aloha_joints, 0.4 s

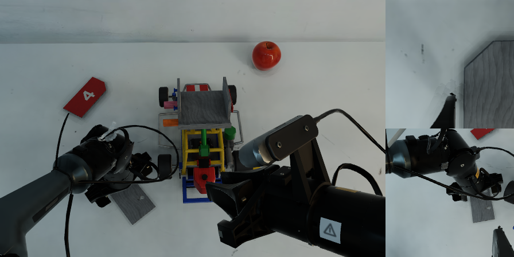R joints 45 71 -72 12 42 10, 241 -15 320, 46 65 -60, 58 -73 -36, 21. L joints -22 112 -73 9 51 -69, 361 174 23, 10 8 -99, 63 -78 0, 77. Camera 97 23 684, 53 0 -85, -1 -100 0
[-0.381, 1.962, -1.283, 0.158, 0.890, -1.198, 0.77, 0.780, 1.232, -1.250, 0.204, 0.733, 0.169, 0.21]

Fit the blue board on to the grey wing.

[-0.370, 1.972, -1.277, 0.161, 0.872, -1.213, 0.78, 0.780, 1.232, -1.250, 0.204, 0.733, 0.169, 0.21]
